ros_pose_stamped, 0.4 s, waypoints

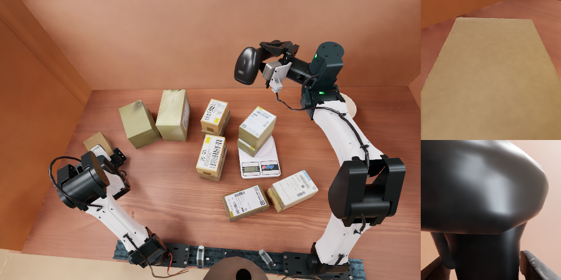R 532 -66 393, 54 84 7, 20 -21 96, 55. L 358 570 28, 68 64 -34, 68 -73 0, 91. Camera -3 3 822, 49 12 -86, 7 -99 -9
right_pose: {position: {x: 0.5318, y: -0.0659, z: 0.3925}, orientation: {x: 0.282, y: 0.621, z: 0.724, w: 0.104}}
right_gripper: {position: 0.0545}
left_pose: {position: {x: 0.3576, y: 0.5697, z: 0.0277}, orientation: {x: -0.763, y: -0.301, z: -0.532, w: 0.212}}
left_gripper: {position: 0.0914}

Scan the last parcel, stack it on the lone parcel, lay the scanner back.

right_pose: {position: {x: 0.5317, y: -0.0659, z: 0.3927}, orientation: {x: 0.281, y: 0.621, z: 0.724, w: 0.104}}
right_gripper: {position: 0.0153}
left_pose: {position: {x: 0.3585, y: 0.5698, z: 0.0284}, orientation: {x: -0.760, y: -0.301, z: -0.535, w: 0.211}}
left_gripper: {position: 0.0659}
